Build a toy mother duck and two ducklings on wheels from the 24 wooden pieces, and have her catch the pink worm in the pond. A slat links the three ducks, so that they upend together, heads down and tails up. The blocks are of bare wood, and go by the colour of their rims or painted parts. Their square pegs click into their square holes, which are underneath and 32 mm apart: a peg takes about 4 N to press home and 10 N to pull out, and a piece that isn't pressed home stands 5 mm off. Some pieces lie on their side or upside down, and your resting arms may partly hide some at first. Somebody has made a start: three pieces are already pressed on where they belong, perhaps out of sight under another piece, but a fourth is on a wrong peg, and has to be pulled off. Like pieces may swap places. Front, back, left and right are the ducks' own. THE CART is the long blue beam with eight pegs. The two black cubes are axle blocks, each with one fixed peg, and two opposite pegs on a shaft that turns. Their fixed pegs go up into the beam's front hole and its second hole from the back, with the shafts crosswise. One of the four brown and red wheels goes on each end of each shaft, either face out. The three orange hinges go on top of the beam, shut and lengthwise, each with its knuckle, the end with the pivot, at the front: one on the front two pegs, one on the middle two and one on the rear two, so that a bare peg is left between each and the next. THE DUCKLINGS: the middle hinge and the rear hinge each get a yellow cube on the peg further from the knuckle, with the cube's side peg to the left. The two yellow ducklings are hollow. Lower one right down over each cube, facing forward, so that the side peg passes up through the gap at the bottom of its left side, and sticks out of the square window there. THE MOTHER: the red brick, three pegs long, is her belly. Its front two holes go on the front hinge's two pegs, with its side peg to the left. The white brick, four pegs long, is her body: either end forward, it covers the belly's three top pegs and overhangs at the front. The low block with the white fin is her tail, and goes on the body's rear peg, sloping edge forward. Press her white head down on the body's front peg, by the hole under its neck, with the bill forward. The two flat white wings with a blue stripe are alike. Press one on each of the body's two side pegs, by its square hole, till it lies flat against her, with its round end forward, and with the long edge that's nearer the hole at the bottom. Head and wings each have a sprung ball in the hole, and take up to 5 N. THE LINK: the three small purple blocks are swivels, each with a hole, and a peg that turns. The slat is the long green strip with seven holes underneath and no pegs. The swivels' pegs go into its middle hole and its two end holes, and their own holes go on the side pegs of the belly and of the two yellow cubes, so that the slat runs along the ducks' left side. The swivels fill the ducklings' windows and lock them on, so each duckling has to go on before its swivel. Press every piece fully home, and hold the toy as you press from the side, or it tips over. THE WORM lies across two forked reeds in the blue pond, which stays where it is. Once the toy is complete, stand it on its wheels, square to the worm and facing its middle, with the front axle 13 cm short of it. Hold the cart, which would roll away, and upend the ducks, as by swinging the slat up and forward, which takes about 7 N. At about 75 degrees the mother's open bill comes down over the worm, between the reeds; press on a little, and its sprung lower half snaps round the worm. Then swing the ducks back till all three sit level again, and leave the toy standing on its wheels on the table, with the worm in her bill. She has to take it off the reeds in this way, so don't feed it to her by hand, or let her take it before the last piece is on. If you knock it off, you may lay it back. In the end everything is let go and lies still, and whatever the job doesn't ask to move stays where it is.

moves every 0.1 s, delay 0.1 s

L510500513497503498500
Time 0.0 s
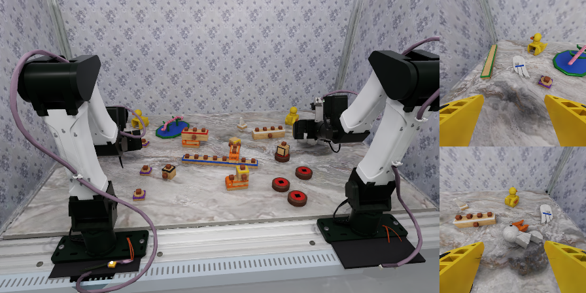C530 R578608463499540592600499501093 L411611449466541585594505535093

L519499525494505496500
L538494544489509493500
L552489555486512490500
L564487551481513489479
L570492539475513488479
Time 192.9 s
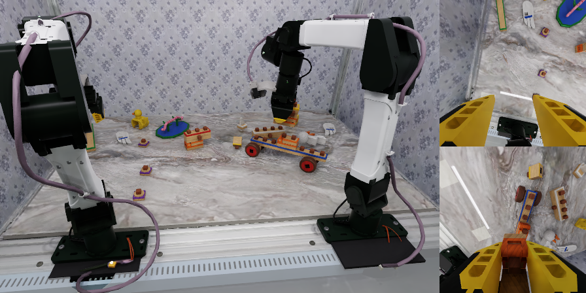C530 R543588439492599513527490596031 L408578413490593536595499530058

R562540489491514498490
R550535492495512500490
R531527496500507502490
R519524498503504502490
R507514500504501503490
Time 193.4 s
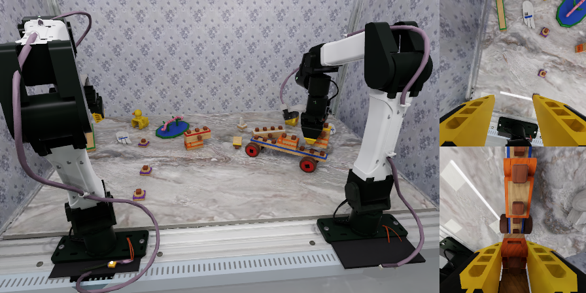C530 R571606435501600495549504587031 L408578413490593536595499530058

R502504501505499503490
R500497503505499503490
R500497500504499502490
R500496498503500502490
R501496497503500502490
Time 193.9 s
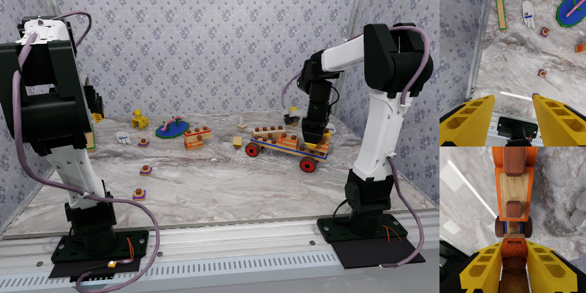C530 R572609436500600497549502587031 L408578413490593536595499530058

R501496497502500502490
R500496498
R499498500
hold
hold
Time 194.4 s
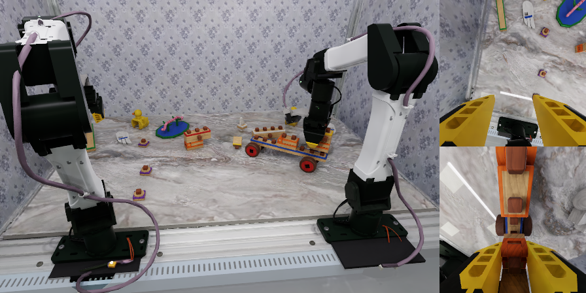C530 R572608436499600499549501587031 L408578413490593536595499530058

hold
hold
hold
R501502501501500500490
R501503502501501501490
R501503501
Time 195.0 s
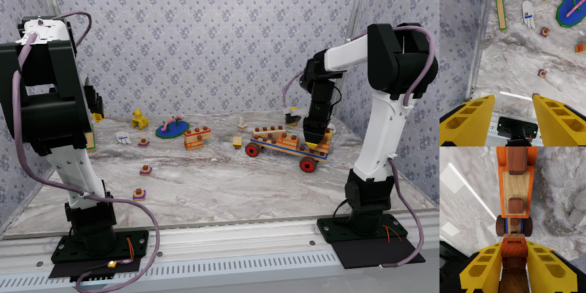C530 R572609435498600499549502587031 L408578413490593536595499530058

hold
hold
hold
hold
hold
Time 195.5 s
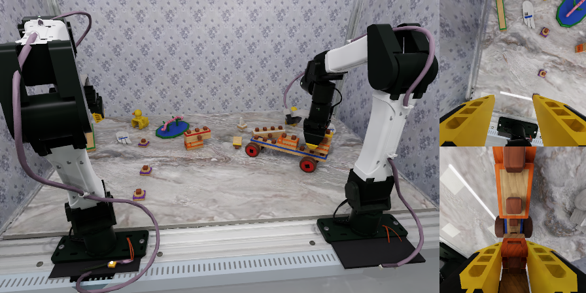C530 R572609436498600500549501587031 L408578413490593536595499530058

hold
R500502500
R500505500498500500490
R500508499496500499490
R500509499496500499490
R500509499496500499490
R500509499496500499490
R500509499496500499490
R500509499496500499490
R500507499497500499490
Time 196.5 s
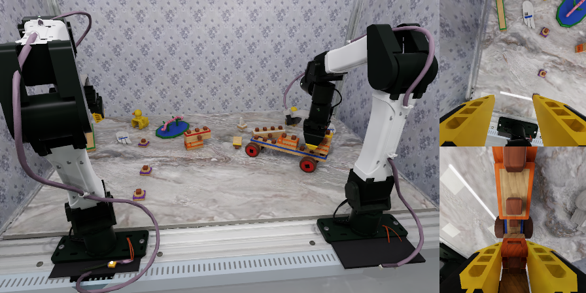C530 R572610436498600499549502587031 L408578413490593536595499530058

R500504500
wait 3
R501505498
R500508497499500500490
R500511496
R500511495
R500512494
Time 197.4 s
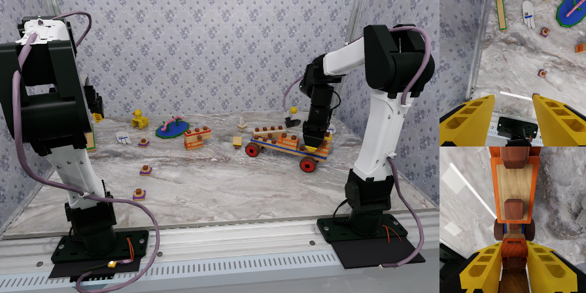C530 R572612436498600497549503587031 L408578413490593536595499530058

R500513493498500501490
R500514492
R500517491497500501490
R499516491496500501490
R499516490496500501490
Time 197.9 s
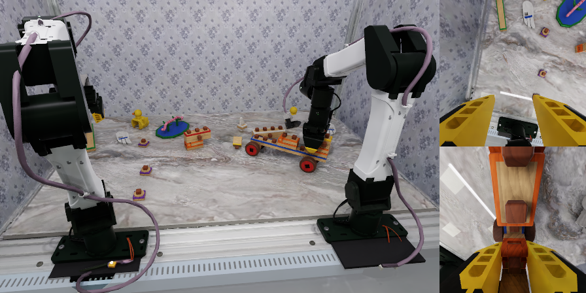C530 R572613435498600499549502587031 L408578413490593536595499530058

R499516490495500501490
R499516490495500501490
R499516490495500501490
R499516490495500501490
R499516490495500501490
R499516490495500501490
R510511488497500500490
R521505486499500500490
R524503485
R524501487499500499490
R514501492
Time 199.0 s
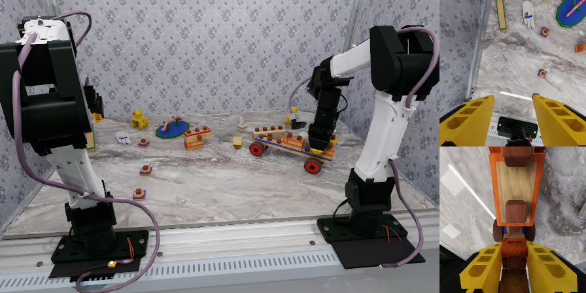C530 R576613434497600500550502587031 L408578413490593536595499530058

R508502495
R505502497
R505502497
R505502497
R505502497
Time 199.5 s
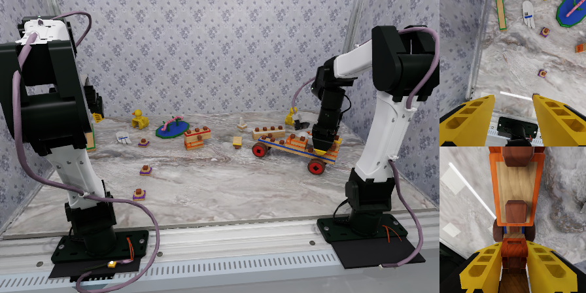C530 R578613432496600499549503587031 L408578413490593536595499530058

R505502497
R505501497
R505502497501500499528 L503500511500502500500
R505502497501500499528 L506499522501503500500
R505501497501500499524 L512499540501505501500
R503496501 L516496554503506502500
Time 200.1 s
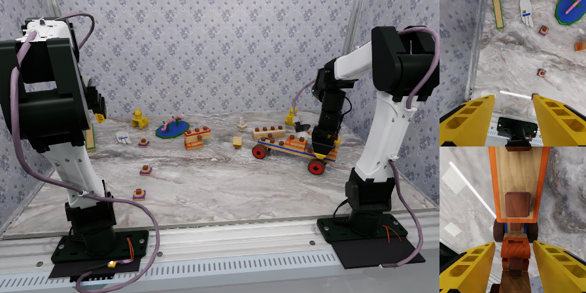C530 R579614431497600497550504587058 L409579415492594534596498527058

R501495503503499499500 L522496563505506503500
R501495502 L526498565505505503500
R500481502503501500500 L532501563506504503500
R499468502502503500500 L536502561506503503500
R497446500506514502500 L540504557506503503500
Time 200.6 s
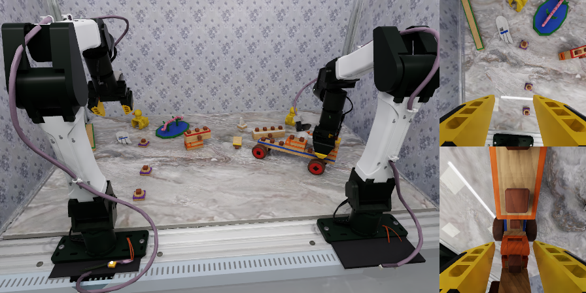C530 R579612432497600500549501587058 L422582438495594535599500514058

R495430497510525504500 L543505555506502502500
R493434486511535507500 L547507551507502502500
R492445479510540511500 L549509547507502501500
R491471477507539513500 L553511543507502501500
R491488482506537515500 L555512541506502501500
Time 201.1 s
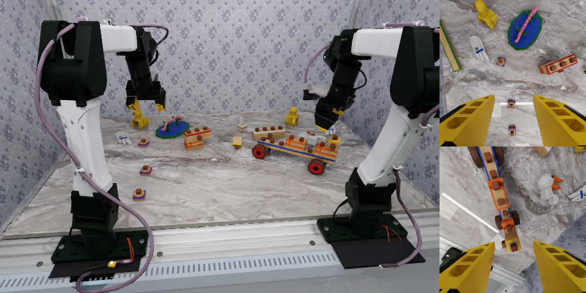C530 R579589432496597522573488567058 L443587456498592538600501504058

R490503487505532515500 L557513536506502500500
R489512491505528515500 L559514533506502500500
R488510501507523514500 L560516527506502500500
R488506506509520514500 L561517524507502500500
R489501510507514511500 L562519519507502500500
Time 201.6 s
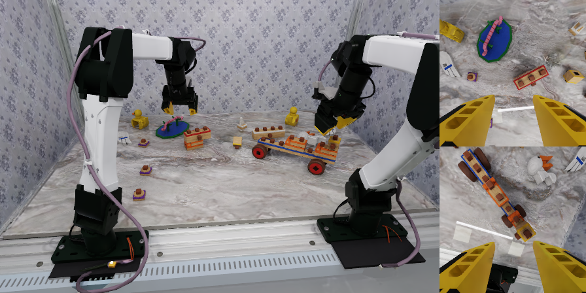C530 R578591424495596529592493539058 L465594465501591541600501496058

R490499510506508508500 L563520516506502499500
R490497511504504506500 L563521513506502499500
R491498509503502505500 L564521511507502498500
R491498507502501505500 L561522506506501498500
R491499507502501505500 L559522503506501498500
